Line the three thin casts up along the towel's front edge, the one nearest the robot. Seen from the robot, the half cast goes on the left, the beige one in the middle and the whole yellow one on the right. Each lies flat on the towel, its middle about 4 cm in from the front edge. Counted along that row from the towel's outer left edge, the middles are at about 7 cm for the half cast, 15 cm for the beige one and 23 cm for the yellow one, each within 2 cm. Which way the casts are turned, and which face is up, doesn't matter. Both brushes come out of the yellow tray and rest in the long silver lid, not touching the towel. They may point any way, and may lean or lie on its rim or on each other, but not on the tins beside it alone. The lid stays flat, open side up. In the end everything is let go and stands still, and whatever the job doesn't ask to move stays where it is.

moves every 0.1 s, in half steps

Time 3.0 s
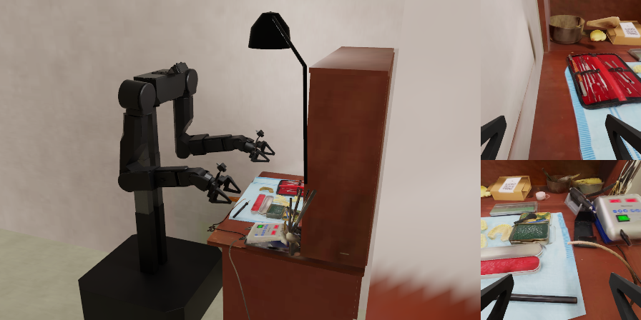C520 R497676633587537468466500406099e381673664 L539674743589535471468502405099e428672792

R525498517501494508460
R551496533501488518460
R571484539499486517460
R577484538502486517466
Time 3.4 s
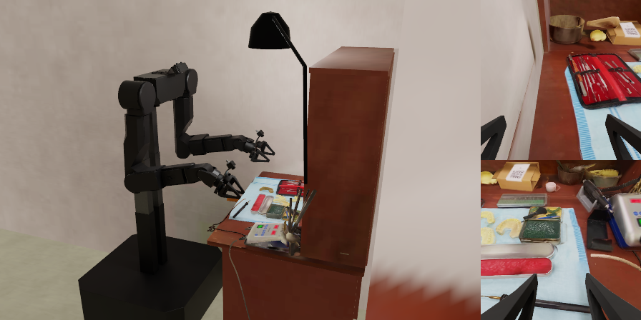C520 R503676637585546474472497404049e387673662 L539674743589535471468502405100e428672792

R573498543504486521482
R572502544502484520494
R573500543502484520500
R571506539503486522500
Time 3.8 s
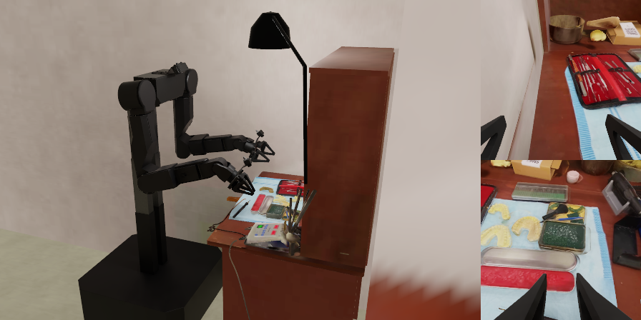C520 R516677644578561484484495402030e404672658 L539674743589535471468502405100e428672792

R573506540502486520500
R575506541502486520500
R572512542503486522500
R572512542504486521500e590466480
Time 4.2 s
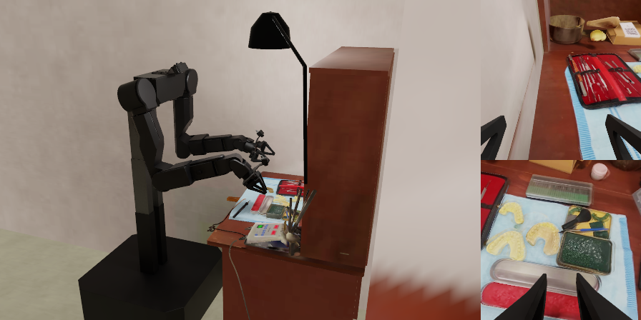C520 R529678651570571492493495400030e420668656 L539674743589535471468502405100e428672792

R573510543503484522500e590460480
R571514539500484526500
R569512532503486522500
R569512545505484522500
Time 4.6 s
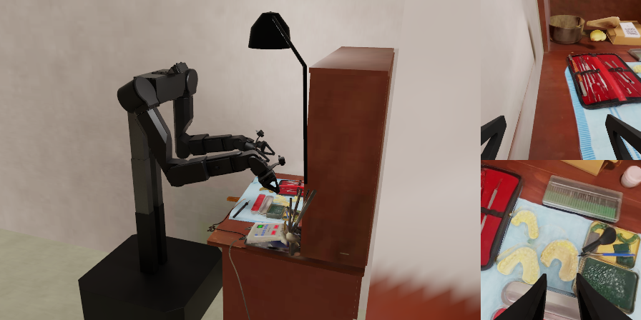C520 R542680656559581499505495400030e437660653 L539674743589535471468502405100e428672792

R568516546503486525500
R568514543503486525500
R559518542504486521500e585430493
R545526530504490518500e569436491
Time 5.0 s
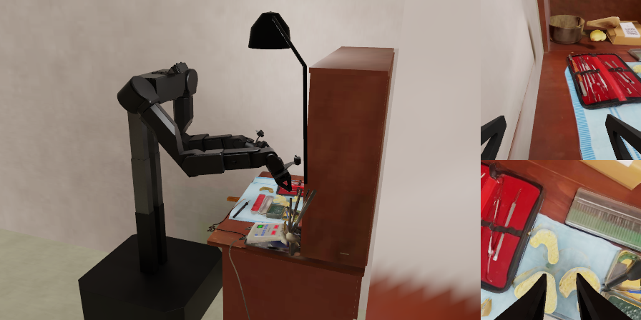C520 R554682664548587506514499401030e452649653 L539674743589535471468502405100e428672792

R530532516496492518500
R522528515500496516500
R521514525501494511500
R515506522502496507500
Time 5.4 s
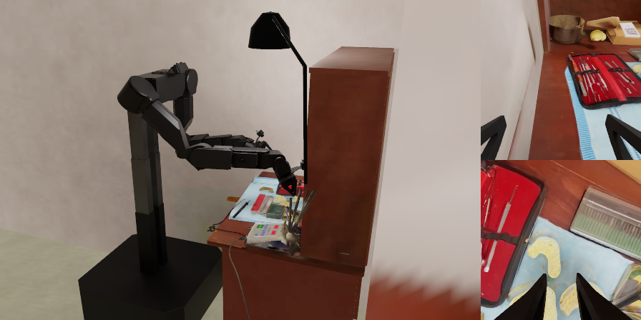C520 R558687665541591507517499402030e460641652 L539674743589535471468502405100e428672792

R507506513
R504510508
R503514510
R503512510
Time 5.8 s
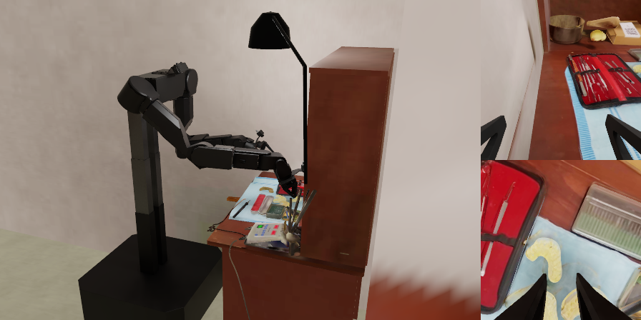C520 R558690665540591507517500402030e461640653 L539674743589535471468502405100e428672792

R504508511e511484493
R506504512e512482494
R505500497493498502500
R504496485
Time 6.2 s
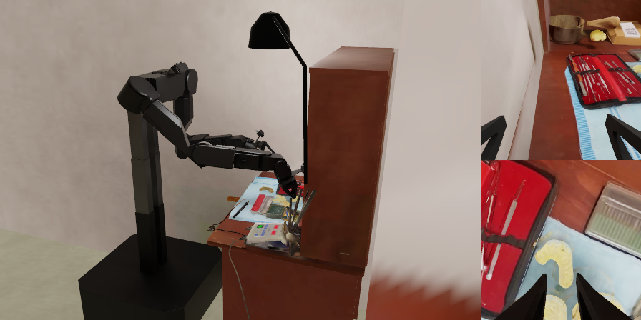C520 R558692669540591509519502402030e462638653 L539674743589535471468502405100e428672792

R504494488
R503494490
R503494490
R503494492
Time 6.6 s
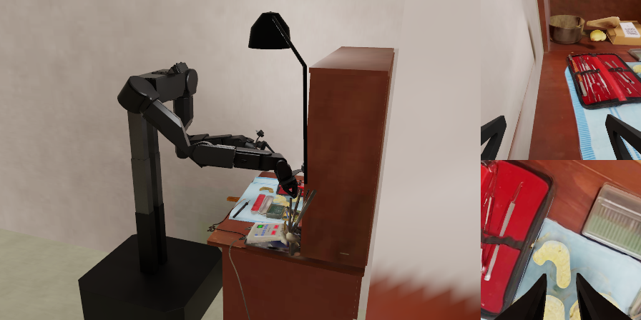C520 R559691668540591509518501402030e463638652 L539674743589535471468502405100e428672792

R502498494
hold
hold
hold
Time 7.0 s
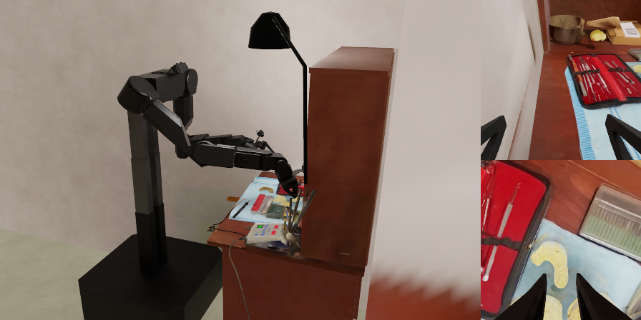C520 R559691667540591508518501402030e463637652 L539674743589535471468502405100e428672792

hold
R497508500
R494518501
R494518501
R492522501500498500500
R490524503
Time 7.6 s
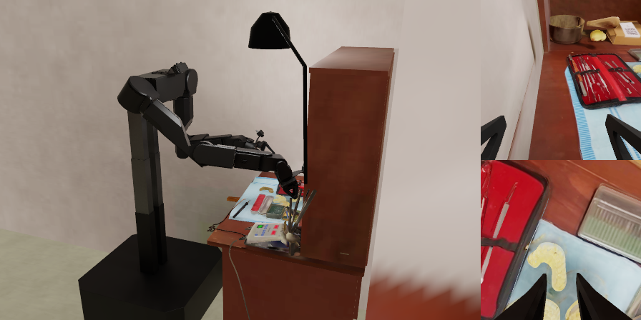C520 R560692667541591508518500402030e463637652 L539674743589535471468502405100e428672792

R490526503
R491530505
R491532505
R494526508
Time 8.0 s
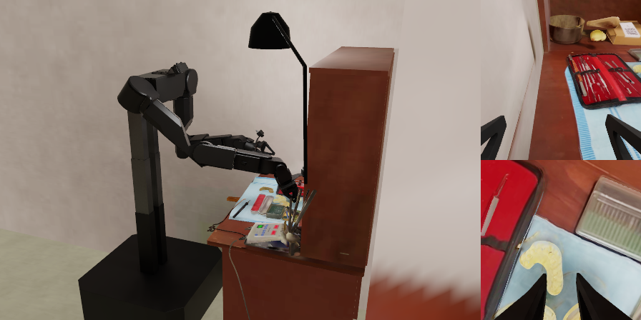C520 R559696666542591507518500402030e463637652 L539674743589535471468502405100e428672792

R494518511
R490518510
R490516513502500504469
R496508515502500501469e503498500
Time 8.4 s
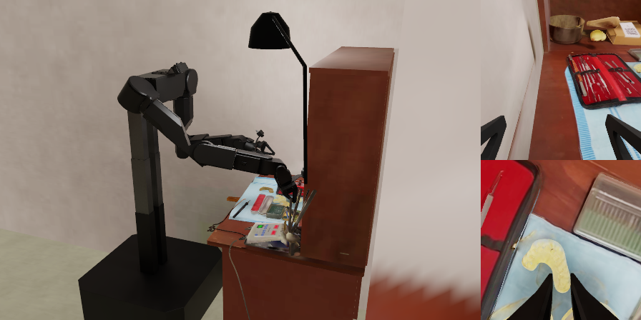C520 R559697665541591507517500402018e463637652 L539674743589535471468502405100e428672792

R496508515502498501483e503496500
R493510512500496503483
R496506505502500501483
R496506505
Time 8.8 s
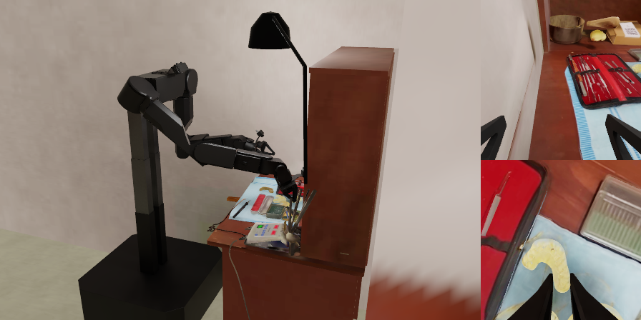C520 R559697667541591507519499402017e464636652 L539674743589535471468502405100e428672792

R498506503
R496506505
R498506503
R498504503
R496504502
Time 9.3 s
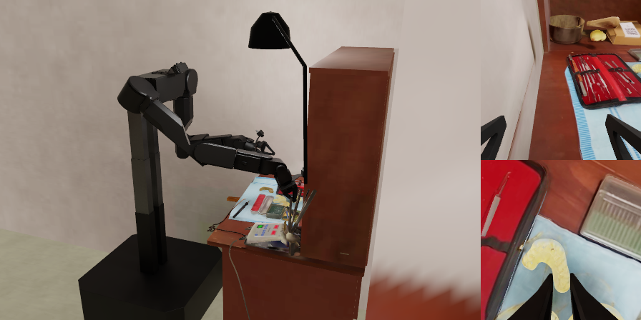C520 R559697667541591508519500402017e464636652 L539674743589535471468502405100e428672792

R497504500
R498504503
R498504503
R503496502 L473494509
R507486501 L447488519
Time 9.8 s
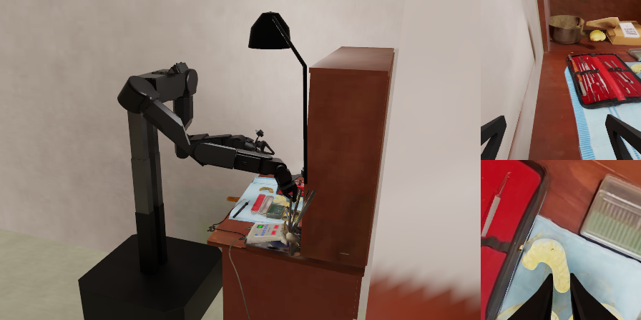C520 R559697667541591508519500402017e464636652 L536673743589535471468502405100e426672792

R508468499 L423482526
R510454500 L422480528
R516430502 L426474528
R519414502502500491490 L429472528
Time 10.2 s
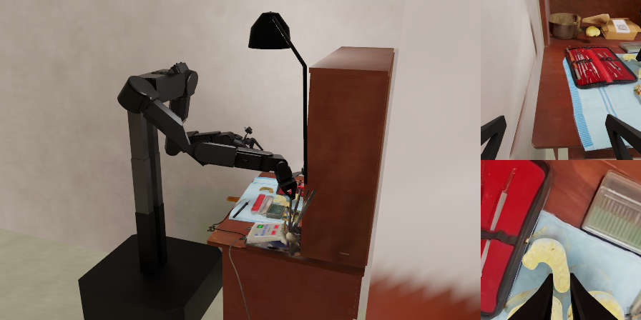C520 R558692667536593507519500402017e463636652 L522671747589536471468502405100e413669797

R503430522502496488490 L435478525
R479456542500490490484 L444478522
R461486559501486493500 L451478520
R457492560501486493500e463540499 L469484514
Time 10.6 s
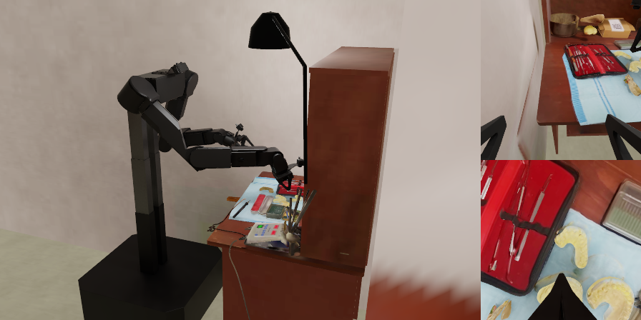C520 R553688676537592511524502403000e459642652 L512668751589536471468502405100e403666801

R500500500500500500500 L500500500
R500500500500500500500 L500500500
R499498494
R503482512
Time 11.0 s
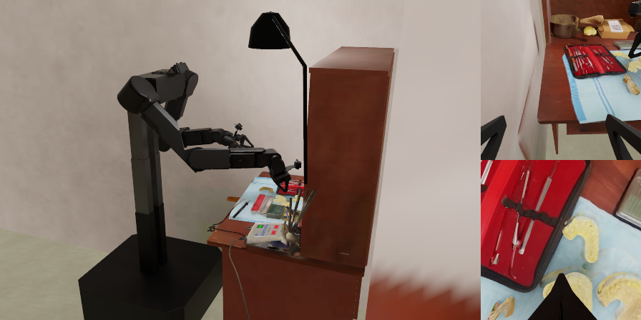C520 R551690676534593510524501403000e458643651 L512668751589535471468502405100e402666801

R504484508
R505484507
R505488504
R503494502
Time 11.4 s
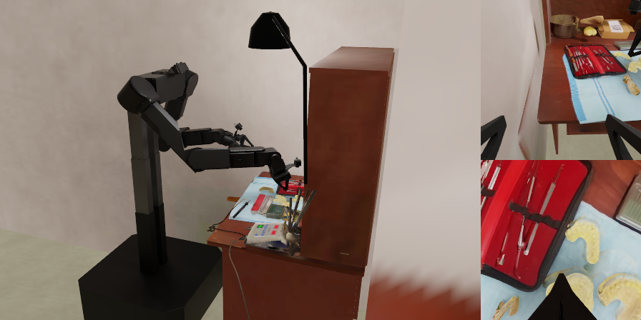C520 R551689677536593511525502403000e458643651 L512668751589535471468502405100e402666801

hold
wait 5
R518498484500500497532
R532498472499502494532
R526500467498504499525
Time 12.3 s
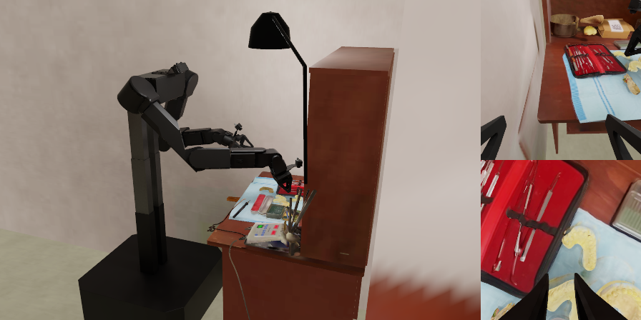C520 R554689676539592512525502403028e459642651 L512668751589535471468502405100e401666801

R528492468498504499506
R527494473
R525498471498502499500
R521496476
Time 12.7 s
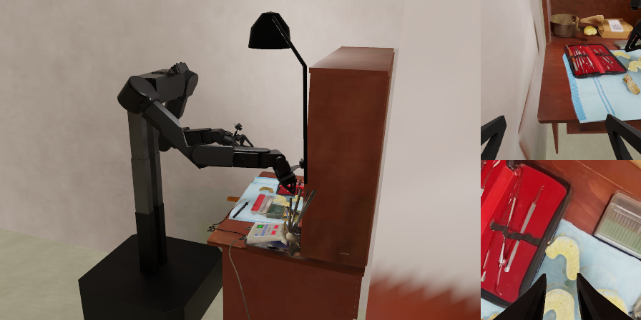C520 R558688672541591512524502403031e462638650 L512668751589535471468502405100e401666801

R516498482497502500500
R514502486
R512506492
R508508496
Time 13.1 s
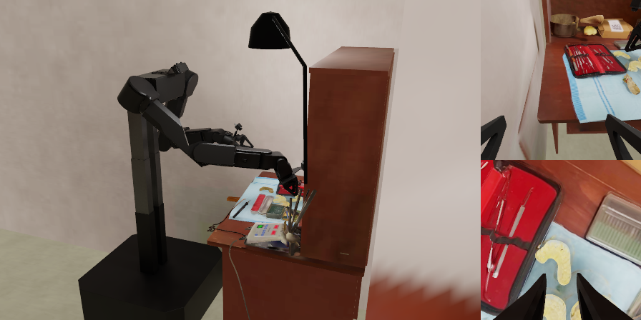C520 R559690669541590511523502403031e463636650 L512668751589535471468502405100e401666801

R507510498
R510502497e512480497
R507496498e512482494
R508492493
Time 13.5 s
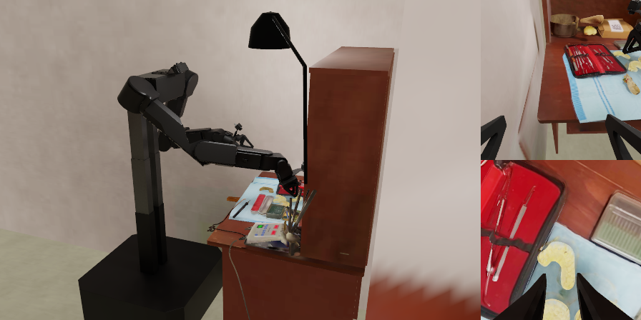C520 R560691671540591512524502403031e464634650 L512668751589535471468502405100e401666801

R506492492
R507492491
R507492491
R505494491
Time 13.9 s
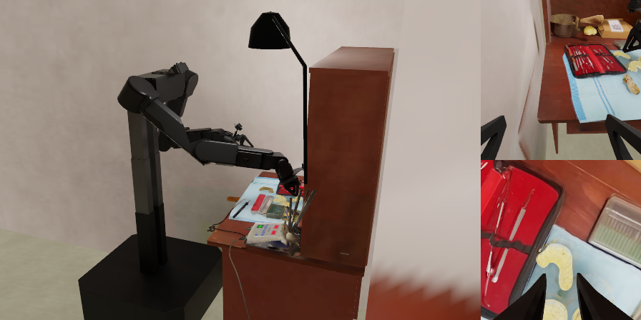C520 R561690670541591511524501403031e465633650 L512668751589535471468502405100e401666801

R501500496
R498502496
R500502497
hold
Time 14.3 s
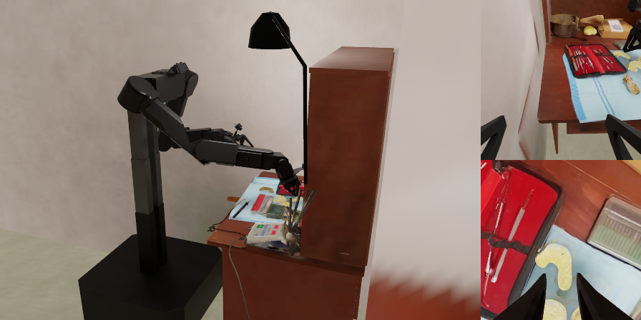C520 R561690670541591511524501403031e465633650 L512668751589535471468502405100e401666801

hold
hold
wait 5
R497510495500506500500
R493518489499510502500
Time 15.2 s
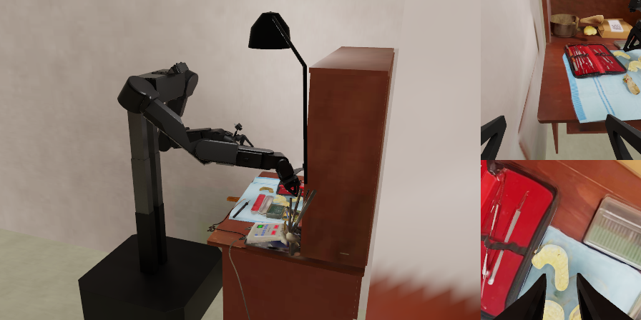C520 R561690669541591509521501402031e465633650 L512668751589535471468502405100e401666801

R491520495500508503500
R492522501
R490528503
R488532503
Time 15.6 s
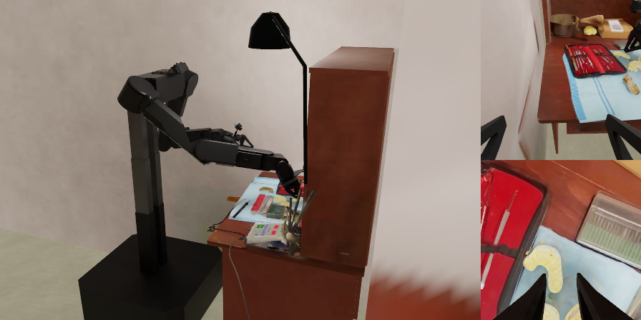C520 R561692667542590508518500402031e465633650 L512668751589535471468502405100e401666801

R488528506
R493526509
R493528512
R493530512
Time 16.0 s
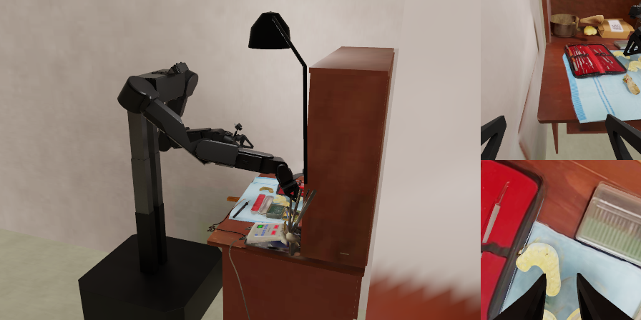C520 R561695666542591508517501401031e465633650 L512668751589535471468502405100e401666801

R494520513
R490520510
R490518510
R490518510
R490518510
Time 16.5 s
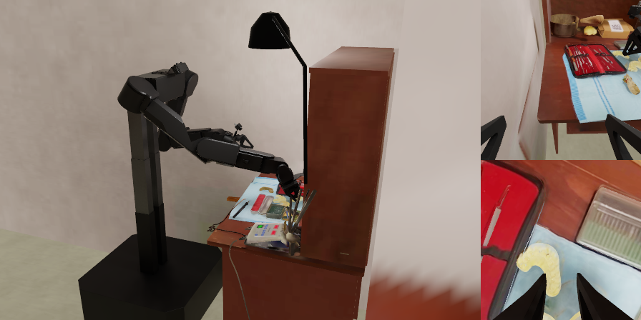C520 R561695666542590508517501402031e466632651 L512668751589535471468502405100e401666801

R490518510
R490516510
R491516508
R493504509
R495494509
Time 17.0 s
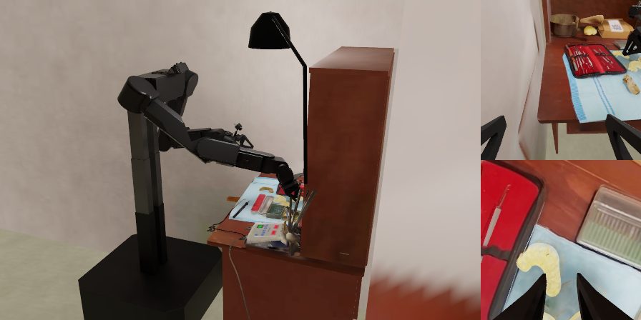C520 R561695667541591508518500402031e467632651 L512668751589535471468502405100e401666801

R497488513
R500486516
R502484517
R502486517
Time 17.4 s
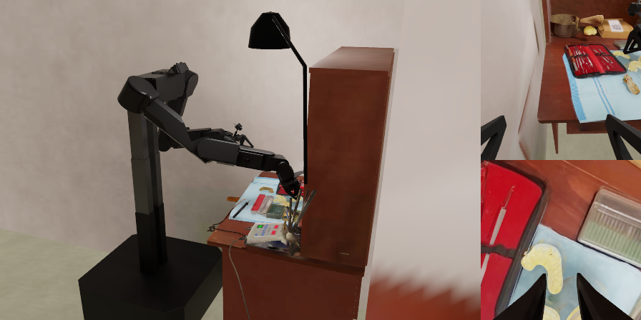C520 R561693667540591507518500402031e467632651 L512668751589535471468502405100e401666801

R499494514
R497500513
R497502510
R496504512
R496504512
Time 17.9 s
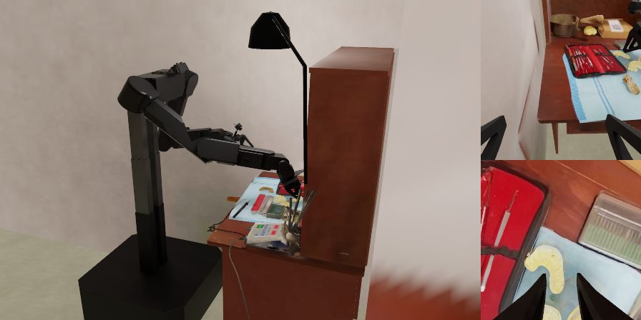C520 R562692668541591507518500402031e466632651 L512668751589535471468502405100e401666801

R496504512
R497504508
R498500506
hold
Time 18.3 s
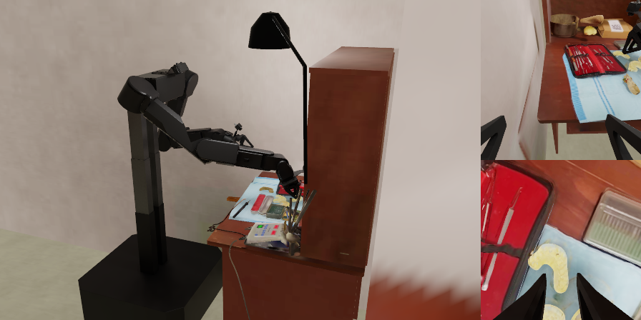C520 R561693669540591508518500402031e466633651 L512668751589535471468502405100e401666801

hold
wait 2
R497504495
R492506491
R492512491
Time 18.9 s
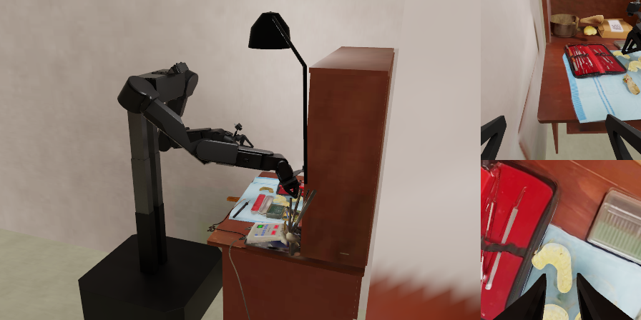C520 R560693670541591509519501402031e465633651 L512668751589535471468502405100e401666801

R494516488
R497512485
R497514485
R497520485
